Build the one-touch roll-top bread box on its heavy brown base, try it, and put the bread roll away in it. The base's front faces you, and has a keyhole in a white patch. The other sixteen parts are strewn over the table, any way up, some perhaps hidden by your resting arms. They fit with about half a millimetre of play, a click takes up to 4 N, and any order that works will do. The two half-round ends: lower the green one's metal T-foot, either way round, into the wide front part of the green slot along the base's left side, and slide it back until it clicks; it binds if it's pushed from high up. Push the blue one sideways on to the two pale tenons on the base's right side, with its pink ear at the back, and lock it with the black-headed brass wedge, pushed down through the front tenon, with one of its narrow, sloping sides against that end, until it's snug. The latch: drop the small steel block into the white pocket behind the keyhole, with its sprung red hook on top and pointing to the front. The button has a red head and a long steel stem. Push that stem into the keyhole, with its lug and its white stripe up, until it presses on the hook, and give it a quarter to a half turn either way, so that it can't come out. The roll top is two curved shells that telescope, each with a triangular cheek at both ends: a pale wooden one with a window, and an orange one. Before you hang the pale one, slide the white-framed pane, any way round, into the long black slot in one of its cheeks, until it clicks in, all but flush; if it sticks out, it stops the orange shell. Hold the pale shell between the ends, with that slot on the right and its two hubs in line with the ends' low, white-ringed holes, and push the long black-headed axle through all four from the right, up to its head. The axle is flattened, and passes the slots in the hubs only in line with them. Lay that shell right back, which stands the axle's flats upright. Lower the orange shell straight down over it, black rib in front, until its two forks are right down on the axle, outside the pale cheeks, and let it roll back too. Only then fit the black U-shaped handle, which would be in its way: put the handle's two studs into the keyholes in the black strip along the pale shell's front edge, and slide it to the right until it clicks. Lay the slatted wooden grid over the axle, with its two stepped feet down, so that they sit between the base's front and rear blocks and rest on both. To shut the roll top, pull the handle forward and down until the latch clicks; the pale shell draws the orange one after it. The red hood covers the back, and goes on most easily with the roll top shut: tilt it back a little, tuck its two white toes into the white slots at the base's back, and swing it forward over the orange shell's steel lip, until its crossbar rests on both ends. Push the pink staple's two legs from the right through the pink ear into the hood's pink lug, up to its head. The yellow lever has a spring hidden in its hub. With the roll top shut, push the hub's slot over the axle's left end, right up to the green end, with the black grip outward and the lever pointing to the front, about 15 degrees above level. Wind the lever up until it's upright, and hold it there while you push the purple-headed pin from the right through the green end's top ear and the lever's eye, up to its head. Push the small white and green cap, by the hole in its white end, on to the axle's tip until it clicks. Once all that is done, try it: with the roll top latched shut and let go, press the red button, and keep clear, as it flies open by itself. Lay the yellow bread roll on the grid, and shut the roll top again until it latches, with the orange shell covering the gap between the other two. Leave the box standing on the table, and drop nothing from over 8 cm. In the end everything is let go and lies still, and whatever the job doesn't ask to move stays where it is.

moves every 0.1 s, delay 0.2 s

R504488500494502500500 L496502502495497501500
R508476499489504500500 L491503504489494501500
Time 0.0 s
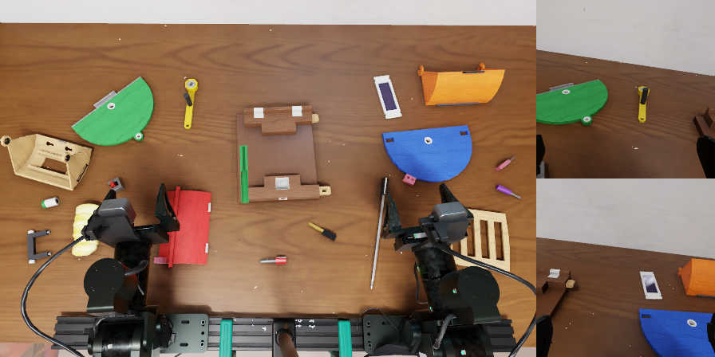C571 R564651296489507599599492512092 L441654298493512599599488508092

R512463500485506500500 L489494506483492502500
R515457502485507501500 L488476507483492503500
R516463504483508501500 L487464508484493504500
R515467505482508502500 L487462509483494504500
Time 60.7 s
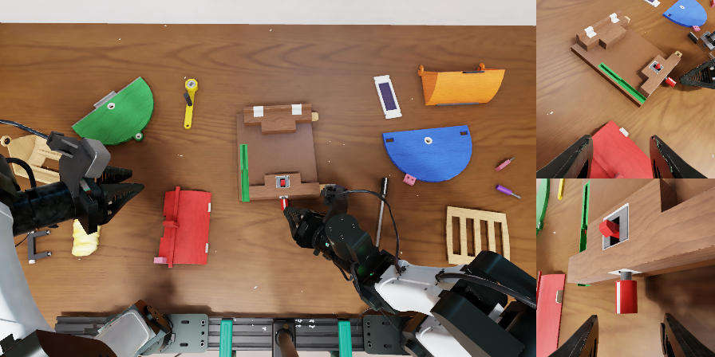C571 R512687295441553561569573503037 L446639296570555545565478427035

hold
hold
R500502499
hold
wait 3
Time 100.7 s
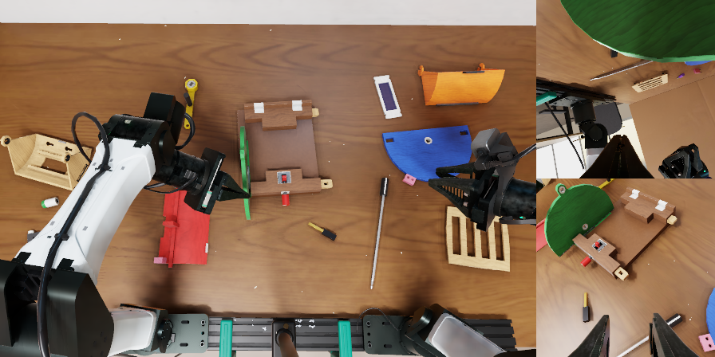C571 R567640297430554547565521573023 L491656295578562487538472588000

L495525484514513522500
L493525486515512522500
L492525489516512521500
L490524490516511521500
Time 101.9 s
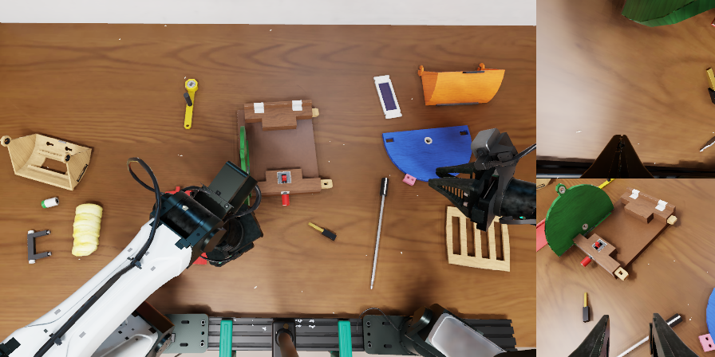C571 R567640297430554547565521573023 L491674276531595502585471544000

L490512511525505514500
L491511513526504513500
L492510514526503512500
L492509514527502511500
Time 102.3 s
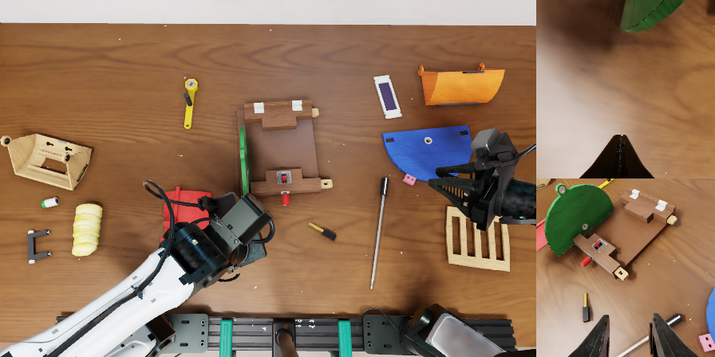C571 R567640297430554547565521573023 L491679275523595521592472527000

L493508516528501509500
L494507517528501507500
L493508520525499506500
L492509520521498506500
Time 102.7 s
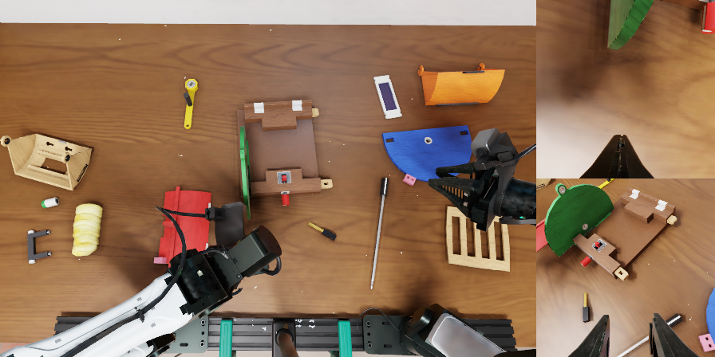C571 R567640297430554547565521573023 L491682276521589540595472514000

L492509518517498507500
L491508513511498508500
L491505512508498507500
L493502513506498505500
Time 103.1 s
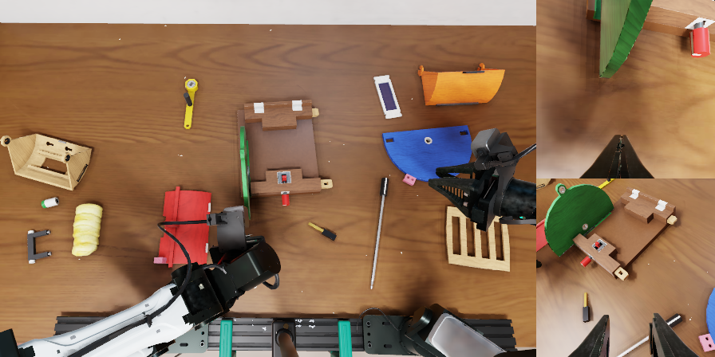C571 R567640297430554547565521573023 L492686280522579557595469506000

L494503514505498505500
L493504515504497505500
L492505515504497505500
L492504513503497504500
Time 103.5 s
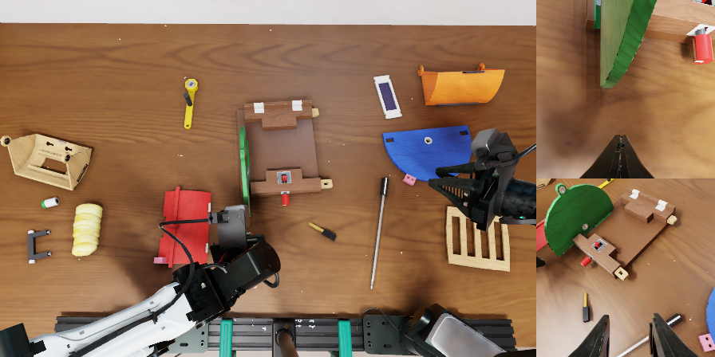C571 R567640297430554547565521573023 L492687282521577560595471504000

L493503509502498504500
L494503506502498504500
L496502505502498503500
L496502505502498503500
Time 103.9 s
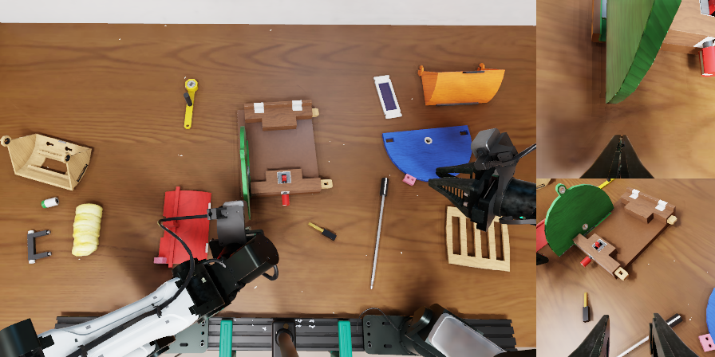C571 R567640297430554547565521573023 L491687285520577561596472504000

L496502505502498503500
L496501505502498502500
L496500505502498502500
L497499503
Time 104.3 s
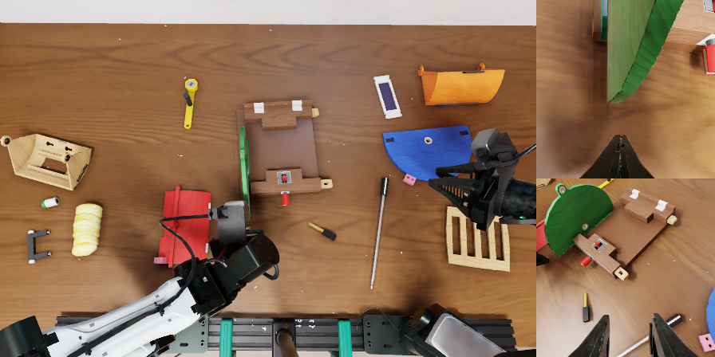C571 R567640297430554547565521573023 L490688285519577561596473504000

L498500502
hold
hold
hold
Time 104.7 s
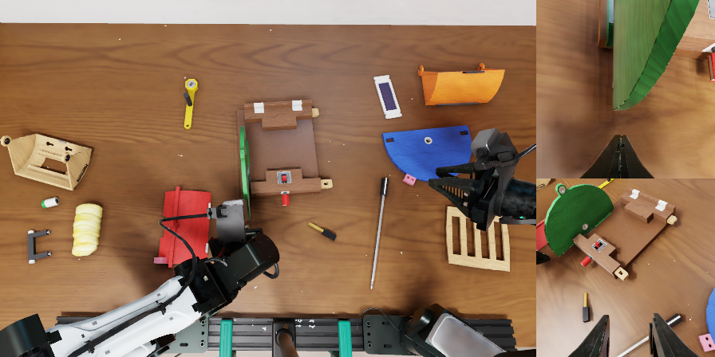C571 R567640297430554547565521573023 L490688286517576562597474505000

hold
L501499503
L501499506
L502499507
L504498504
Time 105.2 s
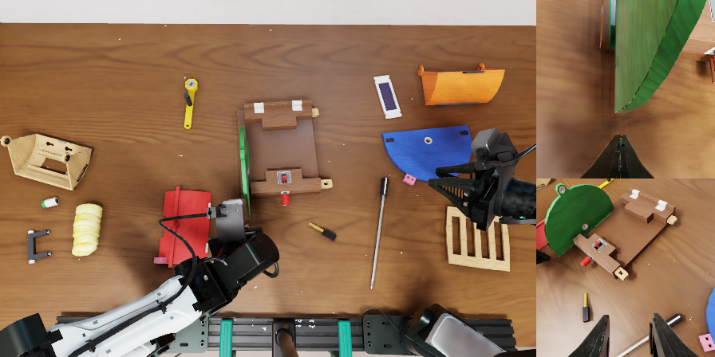C571 R567640297430554547565521573023 L489688287516576563597475506000

L505497501
L507497501
L507497501500501497500
L507497500500501497500
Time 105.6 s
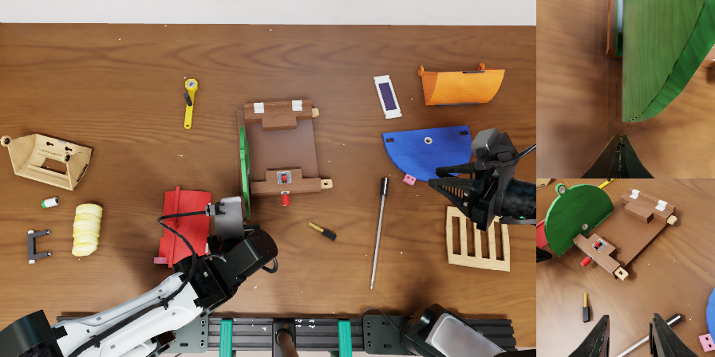C571 R567640297430554547565521573023 L488689288514576563597476507000

L505497500
L504497500
L504497500
L503497501
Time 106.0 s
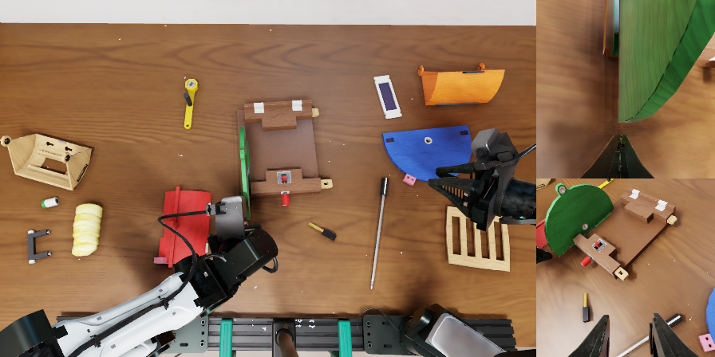C571 R567640297430554547565521573023 L489689288516576563597475506000

L503497501
L502497501
L502498501
L501498500
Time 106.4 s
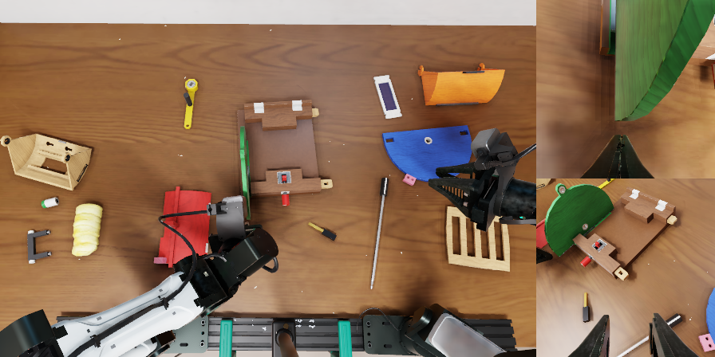C571 R567640297430554547565521573023 L489688288516576563597475506000

hold
hold
L500499503
L499500507
L499500509
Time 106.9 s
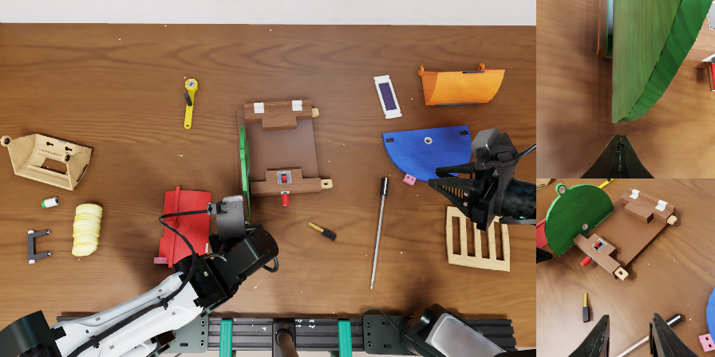C571 R567640297430554547565521573023 L490688288517576563596474506000

L498502510
L498504509499501503500
L498504510499501503500
L497503511
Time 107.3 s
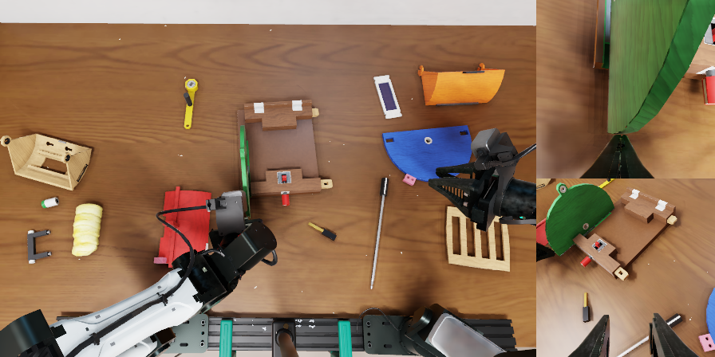C571 R567640297430554547565521573023 L490687290518575563596472507000

L497502512
L498502511
L498503511
L498503511
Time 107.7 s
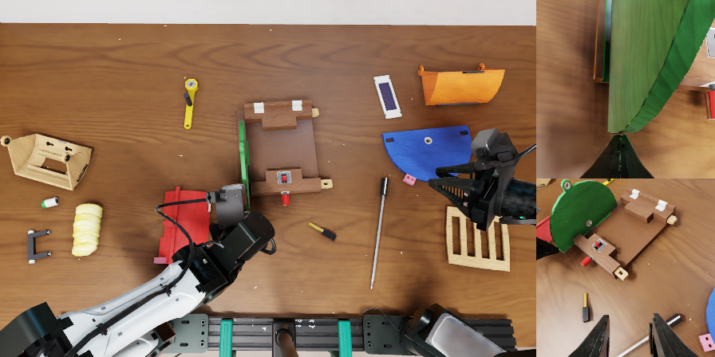C571 R567640297430554547565521573023 L490687294518576563596472507000

L497503512
L497503512
L497503511
L498503511
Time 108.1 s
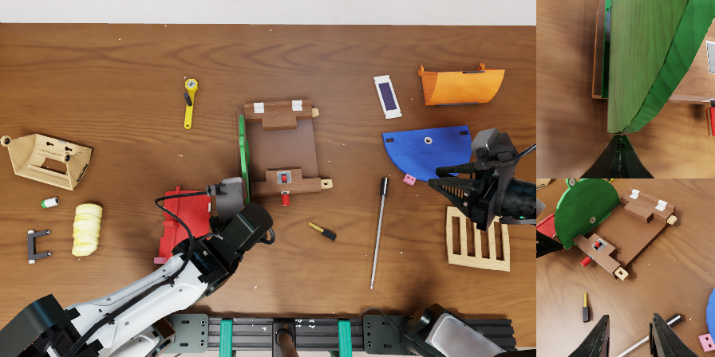C571 R567640297430554547565521573023 L490687297518576563596472507000

L498503511
L498503511
L497503511
L498503508
